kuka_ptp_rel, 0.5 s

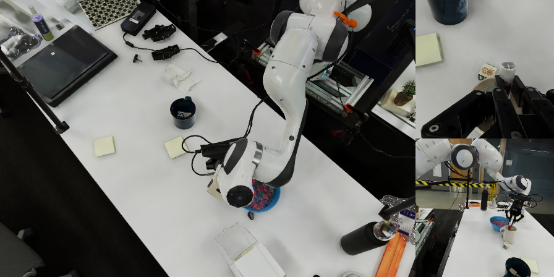R joints 7 54 7 -65 -30 83 -33, 616 3 137, -44 -52 -73, -79 62 4, 16. Camera 1008 279 1188, -35 -30 -89, -66 75 0

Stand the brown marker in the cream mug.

PTP_REL {A1 0.09, A2 1.57, A3 -0.05, A4 0.99, A5 0.12, A6 0.43, A7 0.43}
GRIP(0.3)
